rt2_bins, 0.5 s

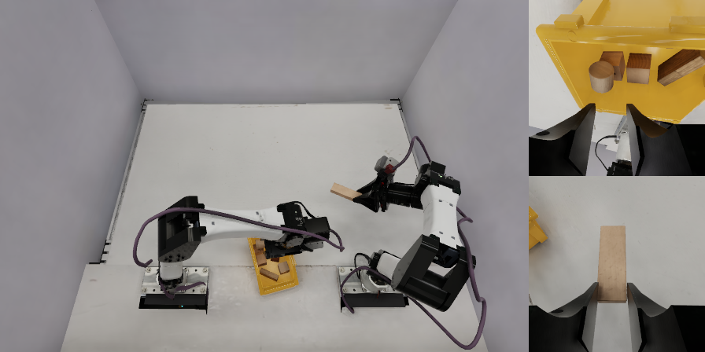R 214 -258 170, 42 81 -41, 87 -49 -8, 30. L 85 22 104, 18 9 -98, -97 -16 -19, 35. Camera -169 29 963, 50 0 -87, 0 -100 0

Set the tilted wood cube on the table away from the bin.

0 128 128 130 130 128 128 255 130 128 125 128 128 128 158
